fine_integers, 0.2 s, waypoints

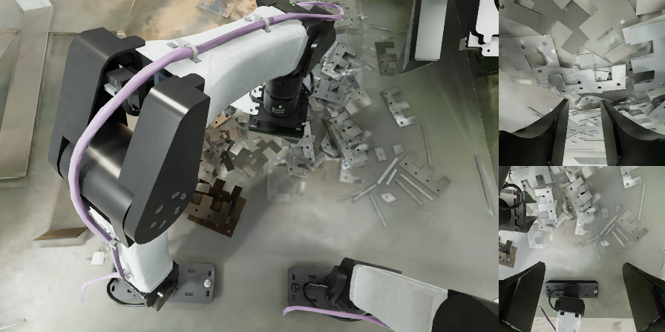R 268 -213 315, 47 0 -89, -1 -100 0, 87. L 301 -75 68, -2 1 -100, 99 -13 -2, 35. Camera 51 -7 564, 32 4 -95, 4 -100 -2
26779,-21268,31547,-30495,130,-7523,8700,30056,-7453,6807,-23421,-20635,207,3512

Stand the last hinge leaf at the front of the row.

26769,-21265,31561,-30493,134,-7527,8700,30058,-7719,4414,-23799,-20770,-138,3598
